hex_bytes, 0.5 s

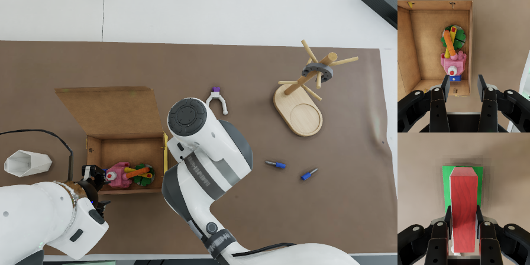R 56 664 65, 20 98 -4, -96 21 18, 28. L -226 539 -72, 0 100 0, 4 0 -100, 46. Camera 751, 2 99 15, 100 -2 0

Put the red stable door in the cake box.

8698568197F579360EFFD800800800800800800786
